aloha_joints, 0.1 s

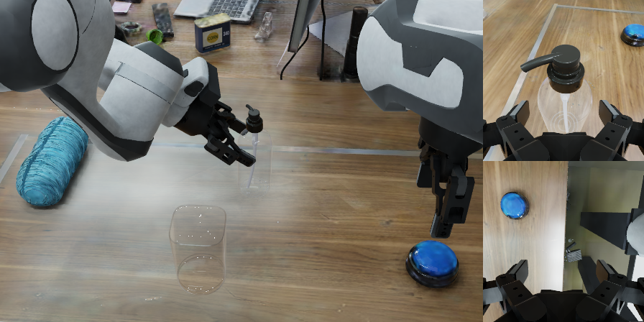R joints 0 -40 0 -155 0 112 44, 318 -250 294, -5 0 -100, -100 -2 5, 85. L joints 3 35 -16 -107 -66 138 79, 639 0 111, 13 -75 -64, -98 -18 1, 85. Camera -222 -51 828, 75 5 -66, 7 -100 0
[0.052, 0.605, -0.280, -1.874, -1.161, 2.413, 1.375, 1.00, 0.002, -0.702, 0.006, -2.698, 0.001, 1.946, 0.767, 1.00]

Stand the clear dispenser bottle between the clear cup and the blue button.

[0.034, 0.630, -0.286, -1.853, -1.163, 2.437, 1.377, 1.00, 0.002, -0.702, 0.006, -2.698, 0.001, 1.946, 0.767, 1.00]
